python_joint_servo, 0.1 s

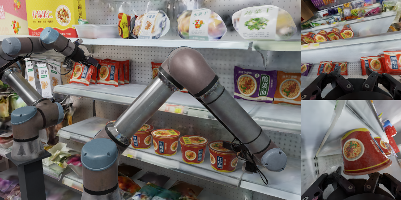R joints 44 -48 94 -84 -19 -127, 659 -433 111, 51 84 -19, -79 54 27, 88. L joints 12 -149 127 -84 -35 -71, 373 241 448, 83 2 -55, -2 100 0, 87. Camera -473 -996 632, 70 68 -24, 70 -72 0
right.servo_j([0.765, -0.838, 1.644, -1.459, -0.328, -2.219])
right.gripper.move(0.088)
left.servo_j([0.203, -2.595, 2.222, -1.462, -0.616, -1.237])
left.gripper.move(0.087)

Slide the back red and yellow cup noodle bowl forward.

right.servo_j([0.727, -0.834, 1.620, -1.378, -0.357, -2.285])
left.gripper.move(0.088)
